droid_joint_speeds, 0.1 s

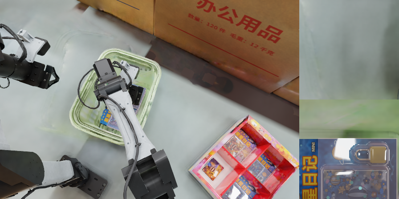R joints 54 137 122 -58 17 41, 357 203 87, 42 6 -91, 17 -98 2, 82. L joints 51 89 91 -78 13 39, 229 421 237, 32 5 -94, 18 -98 1, 82. Camera 147 -5 783, 30 16 -94, 48 -87 0

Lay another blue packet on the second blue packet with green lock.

[0.01, 0.00, -0.09, 0.04, 0.02, 0.01, 0.16, 0.00, 0.00, 0.00, 0.00, 0.00, 0.00, 0.16]
